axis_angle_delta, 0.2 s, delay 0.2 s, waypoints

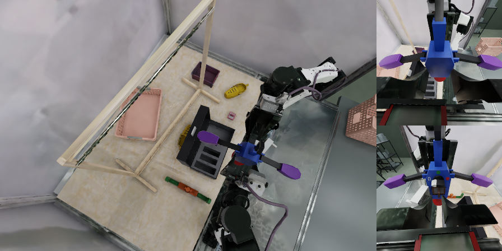R 84 -11 412, -10 99 -4, 99 10 -4, 28. L 85 65 415, 7 -99 -8, -100 -8 2, 62. Camera 206 209 1007, 14 -27 -95, -89 -46 0

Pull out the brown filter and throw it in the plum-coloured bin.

right position: 0.6 1.5 0.2; rotation: 0.23 -0.70 -0.67 2.1; gripper: 2.8
left position: -0.2 0.0 0.2; gripper: 2.2
